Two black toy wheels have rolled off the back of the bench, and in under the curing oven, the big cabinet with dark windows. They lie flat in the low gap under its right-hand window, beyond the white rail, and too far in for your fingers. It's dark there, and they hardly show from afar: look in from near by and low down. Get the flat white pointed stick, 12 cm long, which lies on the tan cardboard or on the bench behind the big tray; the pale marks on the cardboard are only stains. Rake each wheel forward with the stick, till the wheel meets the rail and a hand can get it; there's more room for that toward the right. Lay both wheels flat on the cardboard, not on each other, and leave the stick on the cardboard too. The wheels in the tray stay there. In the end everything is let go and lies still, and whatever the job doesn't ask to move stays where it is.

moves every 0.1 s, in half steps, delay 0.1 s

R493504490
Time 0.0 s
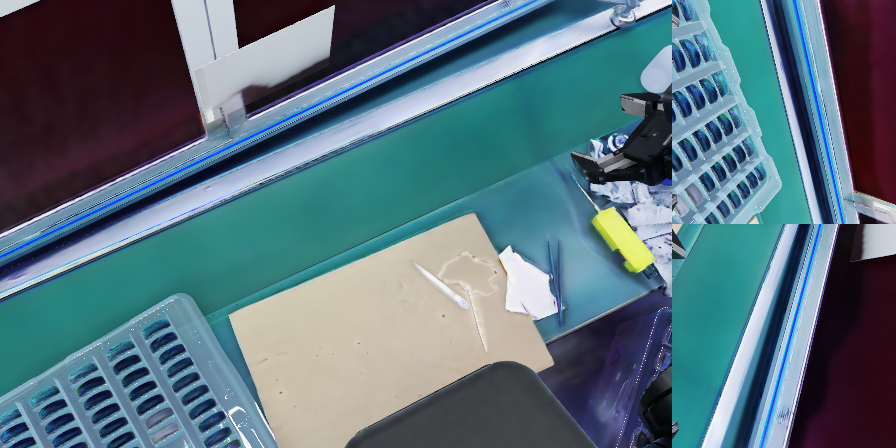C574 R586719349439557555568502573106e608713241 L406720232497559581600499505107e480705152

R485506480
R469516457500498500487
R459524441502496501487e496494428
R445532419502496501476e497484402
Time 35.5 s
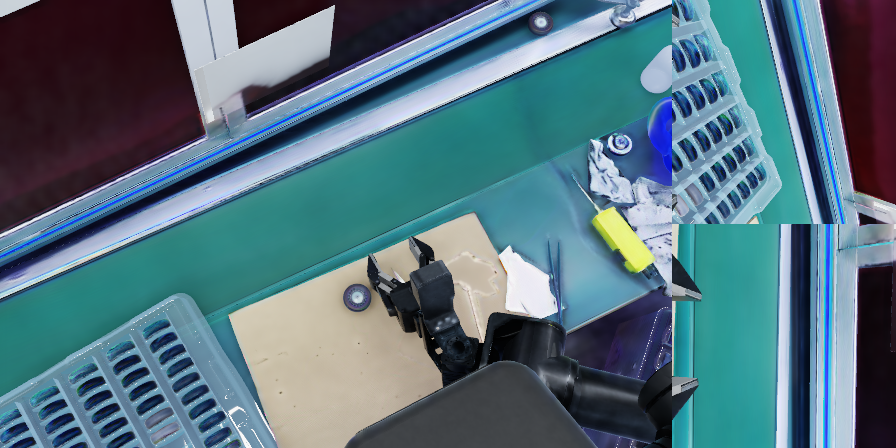C574 R523751315466545582592501538059e621706244 L406720232497559581600499505107e480705152

R592500606501508498500
R589498607503508499500
R590498606503510497500e519484516
R590498606503510497500e512488512
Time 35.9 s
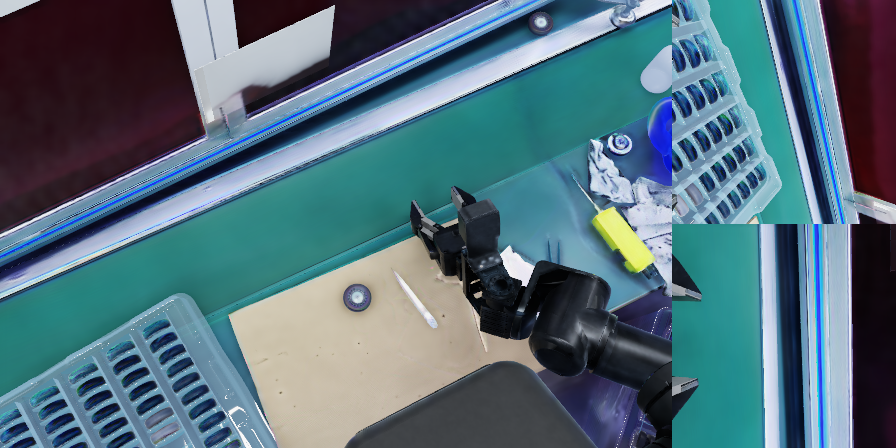C574 R540752336470545584594501533059e628702249 L406720232497559581600499505107e480705152

R591500604503510499500
R590498606501508498500
R588494609503508499500
R589490612505510498500e495498531
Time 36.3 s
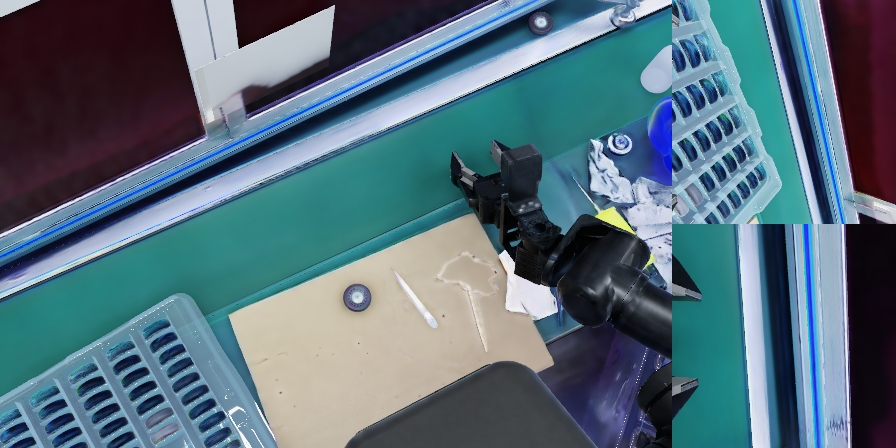C574 R557753356475546585596501528059e629699253 L406720232497559581600499505107e480705152

R588494609503510497500e488504530
R587492608503510499500
R587492608502510501500
R587492608503510499500
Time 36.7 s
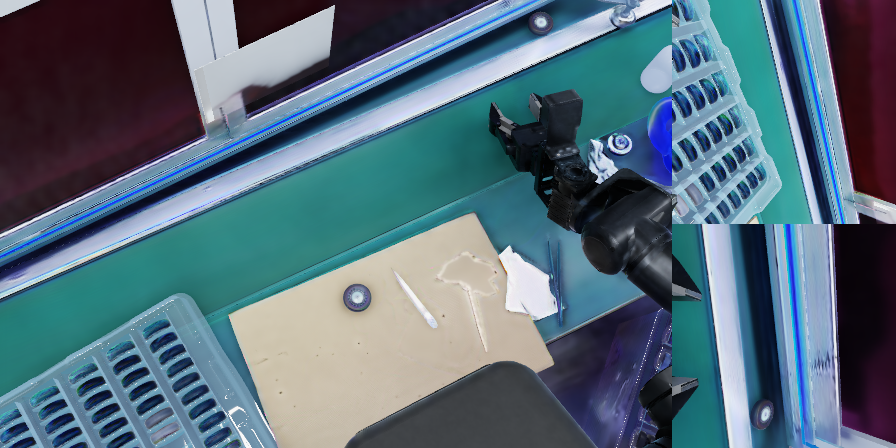C574 R574754376480546587597501522059e628699260 L406720232497559581600499505107e480705152

R586490610503510499500
R569494604503508499500
R554498602503506499500e450504565
R528508588e440506563
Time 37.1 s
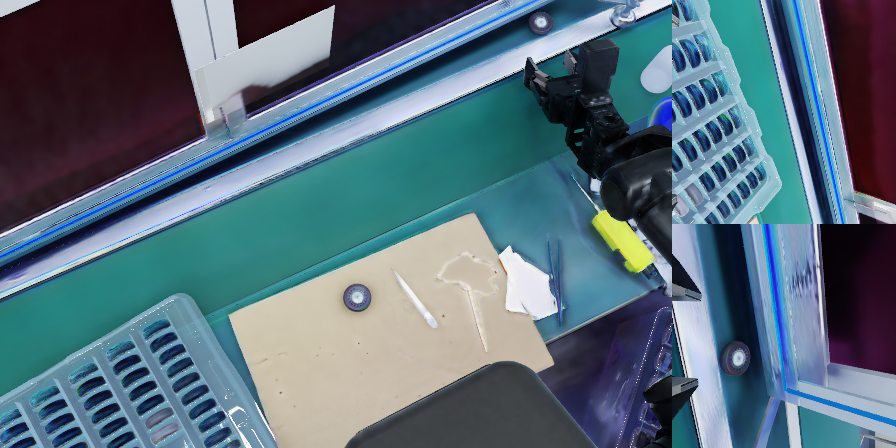C574 R590755397485546588598499517059e622698272 L406720232497559581600499505107e480705152

R509512575
R497506554
R497502536
R498498519
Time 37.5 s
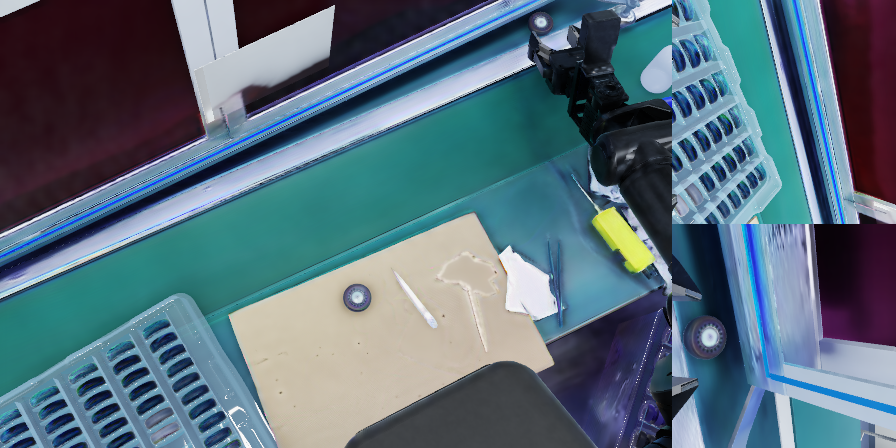C574 R592758409486545588599500516059e613699282 L406720232497559581600499505107e480705152

R498498508
R497496503
hold
hold
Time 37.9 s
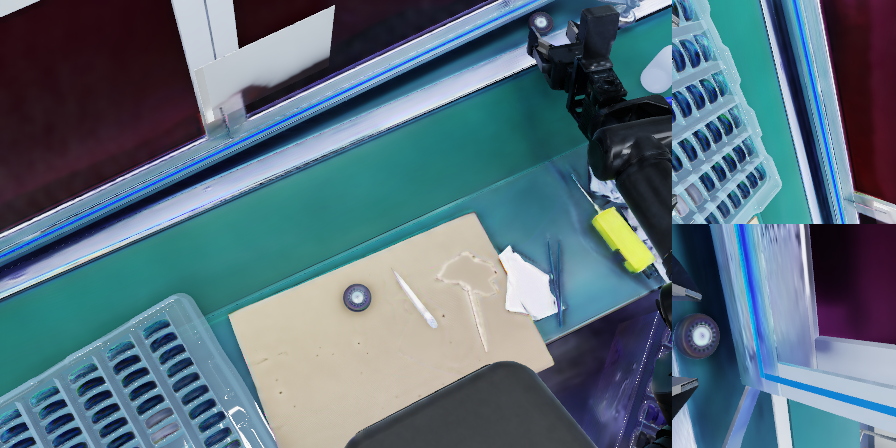C574 R592758411486545588599500516059e610698284 L406720232497559581600499505107e480705152

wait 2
R499504506
R499510513
R494516522
R491518529
R491514529
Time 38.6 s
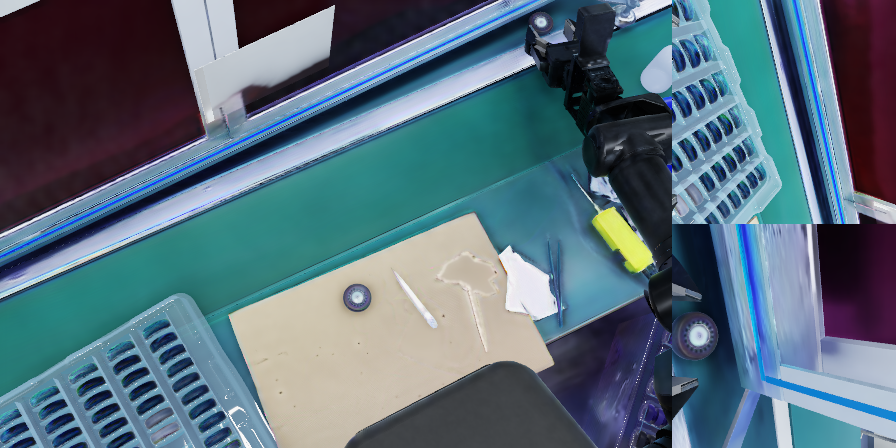C574 R592761413486545588599499516059e606698288 L406720232497559581600499505107e480705152

R493508525
R494504517
R495504511
R497502505
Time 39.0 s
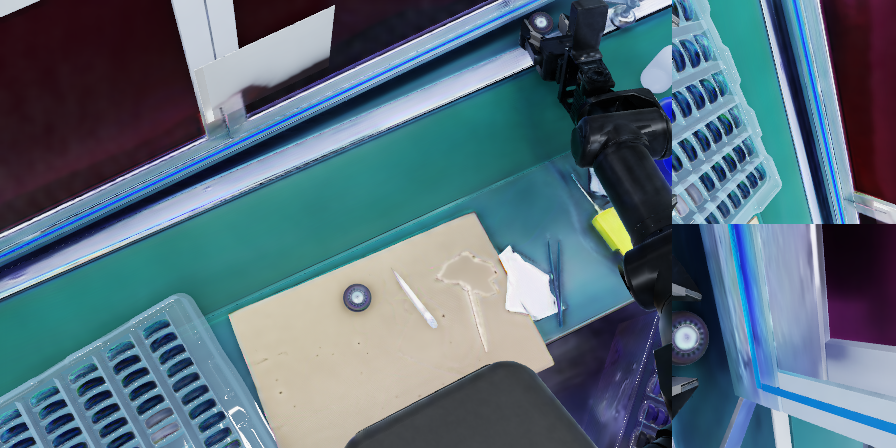C574 R591763417486545588599500516059e599695294 L406720232497559581600499505107e480705152

hold
hold
hold
R500500500500500500469
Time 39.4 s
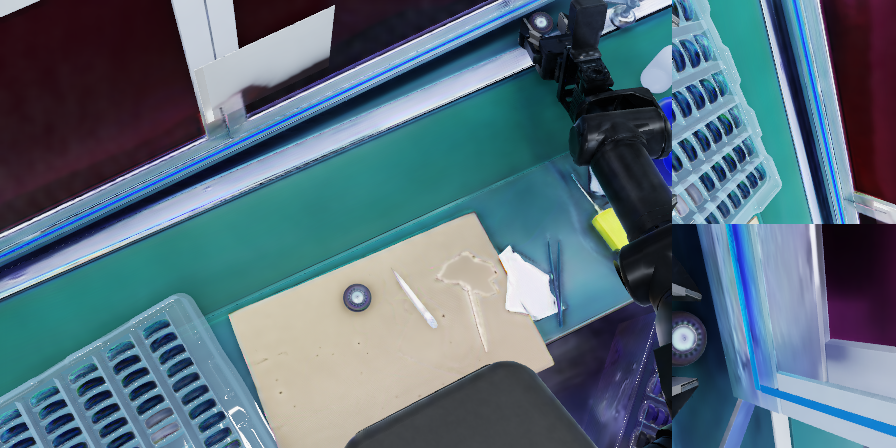C574 R591763418486545588599500516059e598695295 L406720232497559581600499505107e480705152

R500500500500500500469
R500500500500500500479
R500500500500500500486
R500500500500500500486
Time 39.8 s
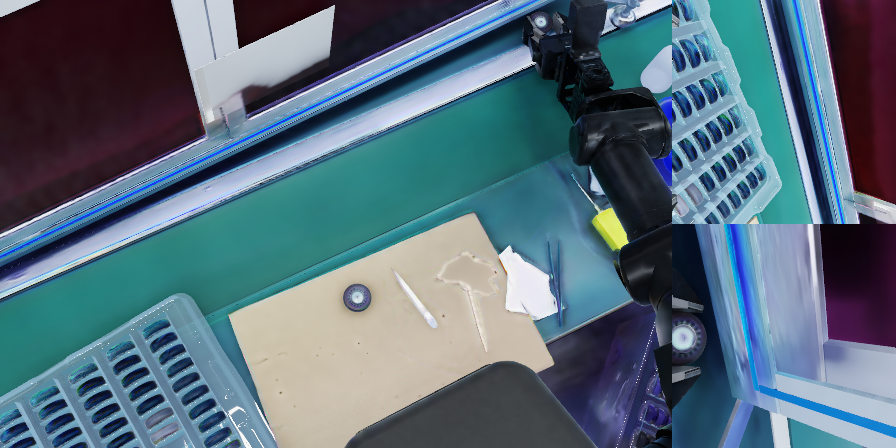C574 R590763418486545588599500516042e598695295 L406720232497559581600499505107e480705152

R500500500500500500486
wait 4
R500498500497500501490
R500496500496500500490
R504492502494502499490
R505490503492502498490
R506488501
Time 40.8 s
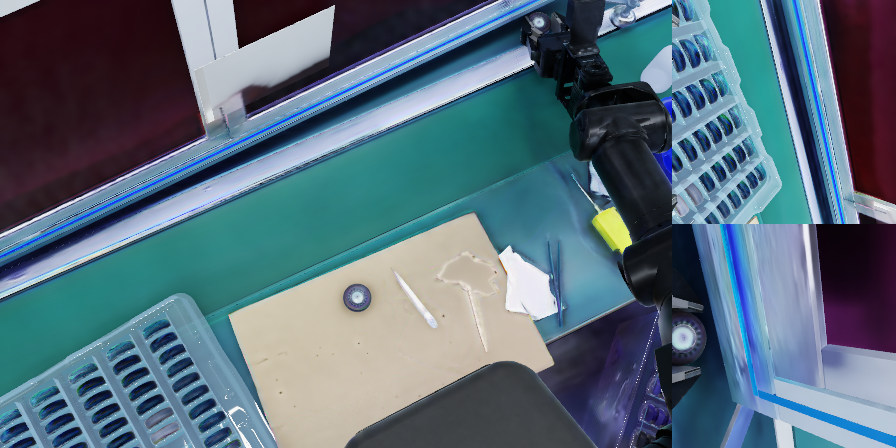C574 R589763418486549586599500516043e599695294 L406720232497559581600499505107e480705152

R508490497
R510494487498500499490
R514490480496500498490
R515480467496500498490
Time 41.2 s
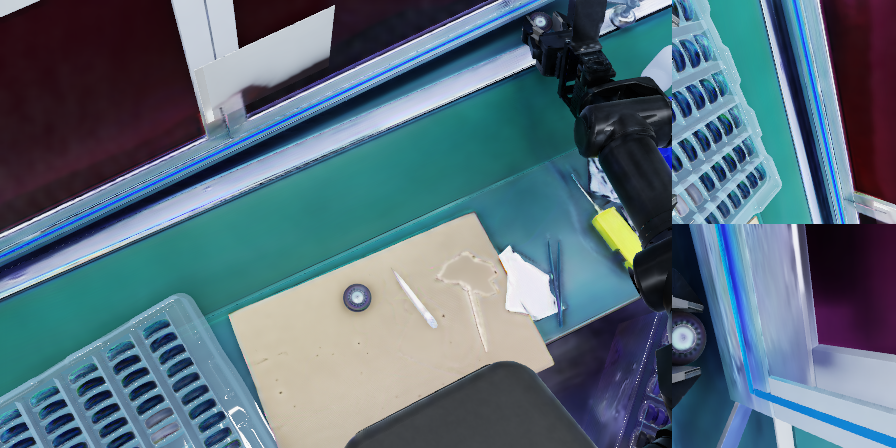C574 R590761416486550585599500516043e604695292 L406720232497559581600499505107e480705152

R511474457496500498490
R506464434
R500456419
R482472401499494497490
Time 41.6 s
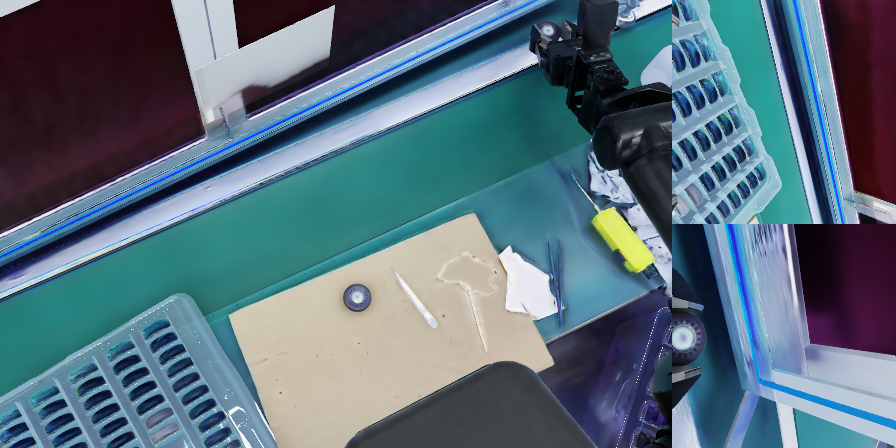C574 R590754407487552585599501515043e615697281 L406720232497559581600499505107e480705152

R464488391501492498490
R451502382500490500490e535518406
R445508380500488500490e525518408
R442508378501488503490
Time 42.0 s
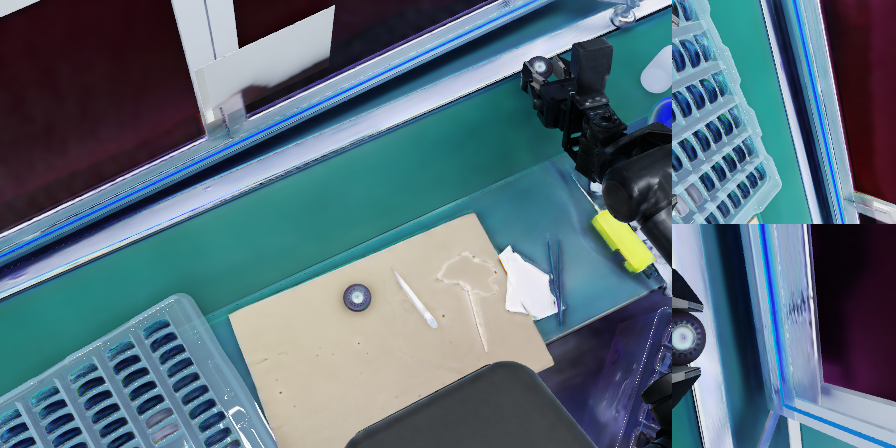C574 R582750386482550585598500520043e626699265 L406720232497559581600499505107e480705152

R442508378500488500490
R442510378500490500490
R437508378501488503490e507502417
R434512375499488502490e503502418
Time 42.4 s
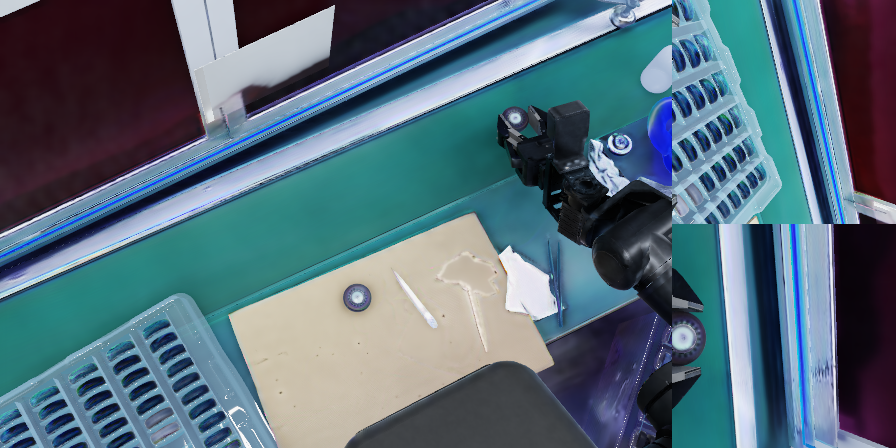C574 R570750363476548585596500528043e629700249 L406720232497559581600499505107e480705152

R435510378499490502490
R436508380499488502490
R437508378499488502490
R437508378500490500490
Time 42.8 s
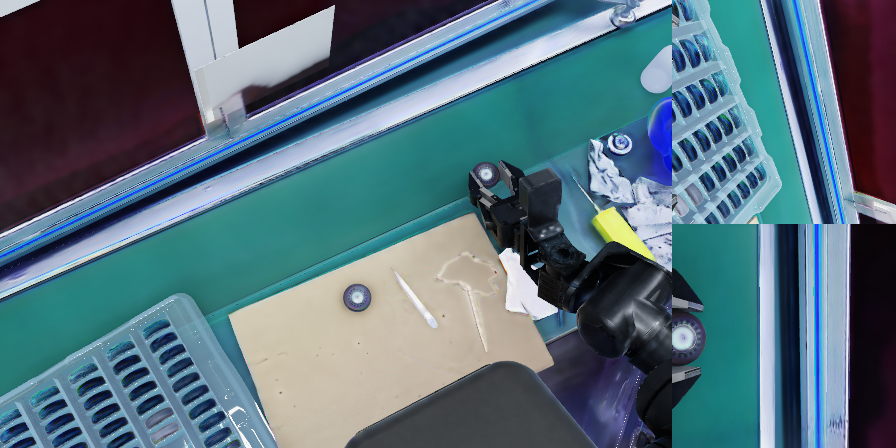C574 R557750340469546583594499535043e630699235 L406720232497559581600499505107e480705152

R434508375499488502490e492490432
R443512394498490504490e486494439
R457518412497494503490
R472526441
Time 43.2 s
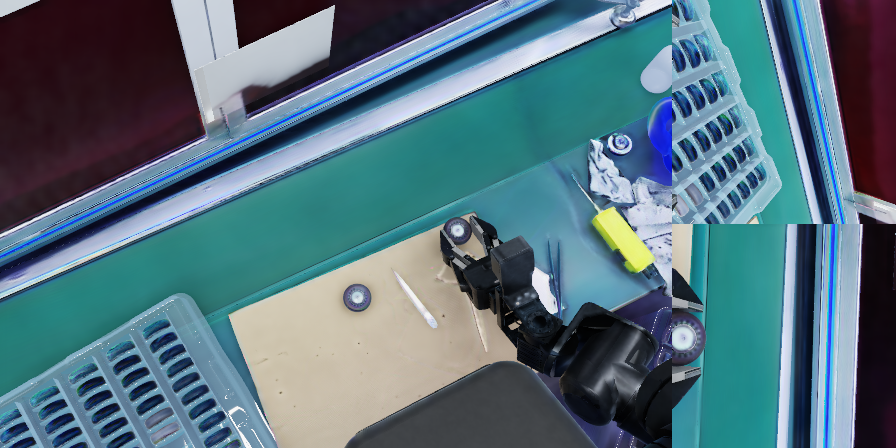C574 R545752319463544582591499542043e629698224 L406720232497559581600499505107e480705152

R484532459
R492528474
R493520481
R497510492500500500518
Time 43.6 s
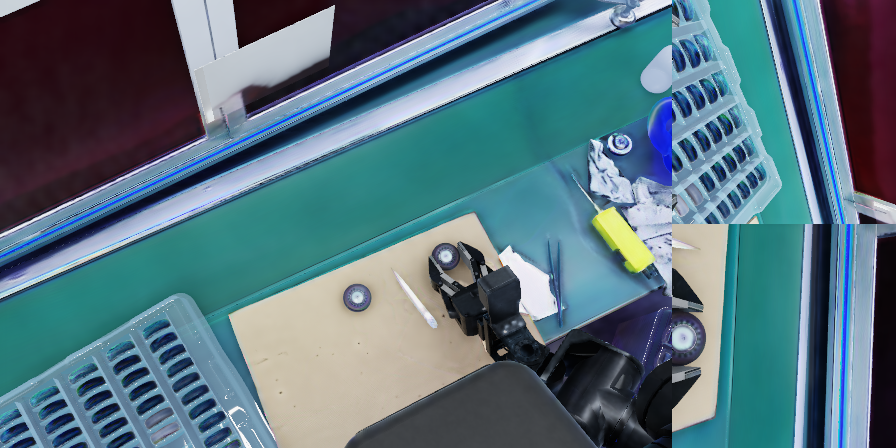C574 R542757311462545581590500543043e627698220 L406720232497559581600499505107e480705152

R499502497500500500518
R500500500500500500514
hold
hold
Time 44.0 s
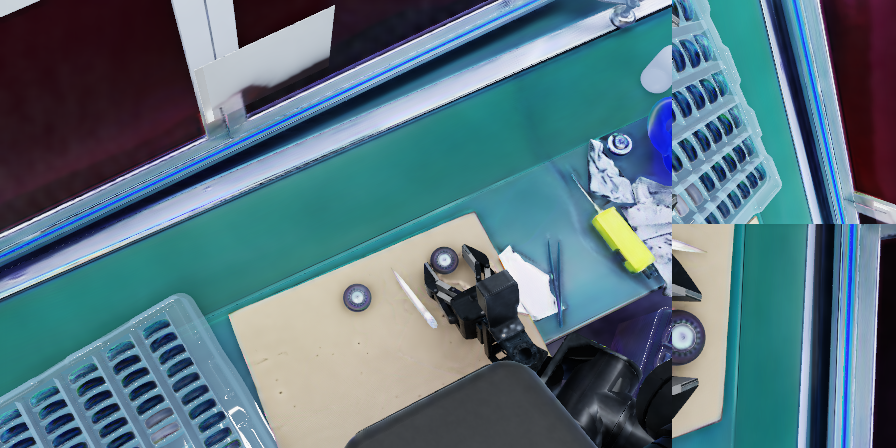C574 R542758311462545581591500543059e627698220 L406720232497559581600499505107e480705152

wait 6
R500488500
R500476500
R512452508
R524434515
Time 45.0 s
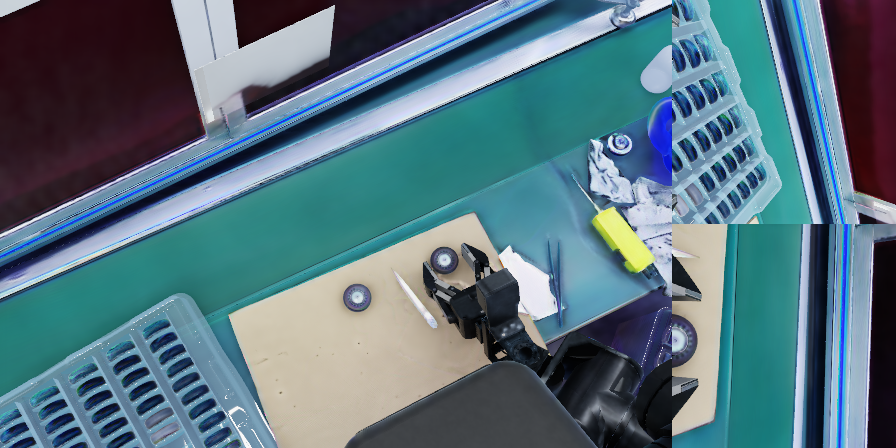C574 R542753311462545581590501543059e629696220 L406720232497559581600499505107e480705152

R538424527
R547424533
R540444527e522474495
R528462520e510484492
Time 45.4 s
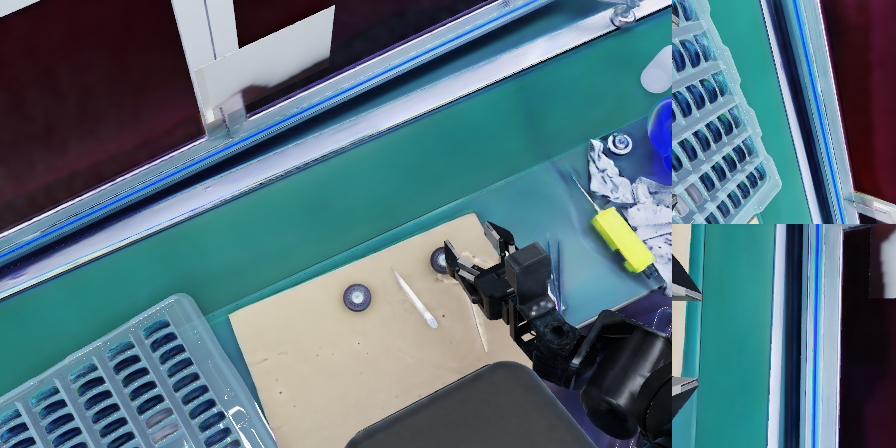C574 R548740316461545581590501543059e634691221 L406720232497559581600499505107e480705152

R516484508
R507494503
hold
hold
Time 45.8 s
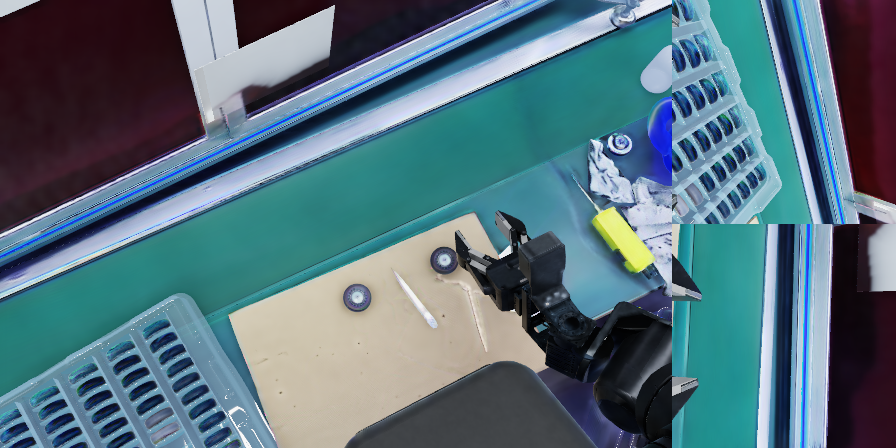C574 R551736318462544581591500543059e635690220 L406720232497559581600499505107e480705152

hold
hold
hold
hold
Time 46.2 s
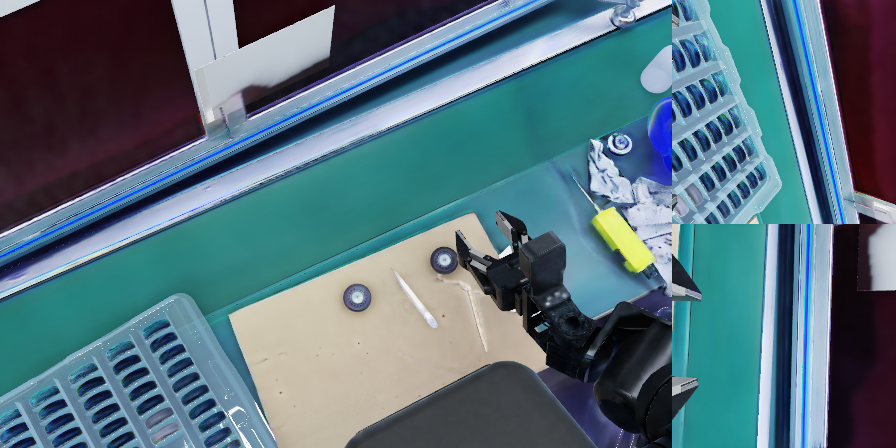C574 R551736318462544581591500542059e635689220 L406720232497559581600499505107e480705152

hold
hold
hold
hold
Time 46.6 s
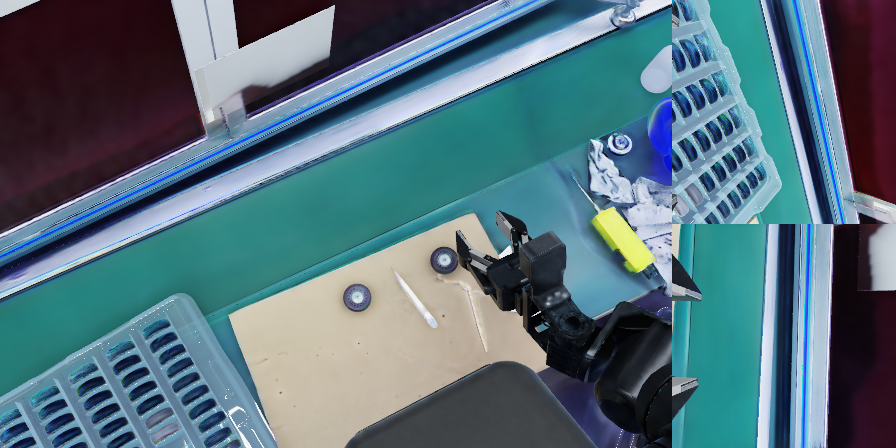C574 R551736318462544581591500543059e635689220 L406720232497559581600499505107e480705152

hold
hold
hold
hold
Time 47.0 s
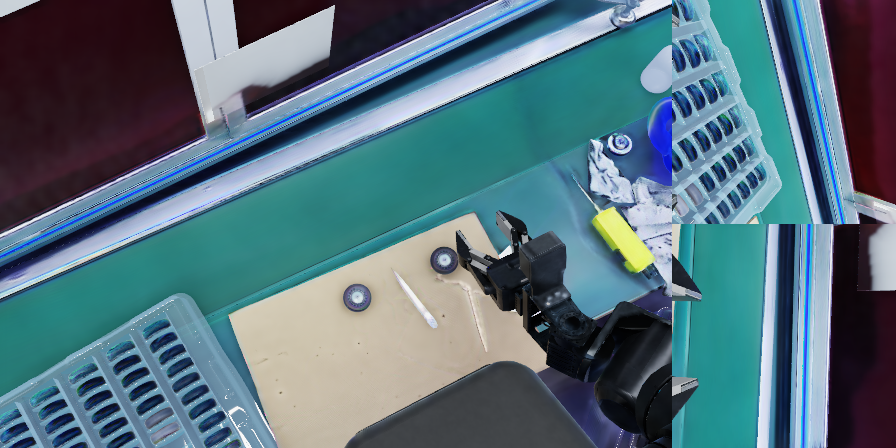C574 R551736318462544581590500543059e635689220 L406720232497559581600499505107e480705152

done
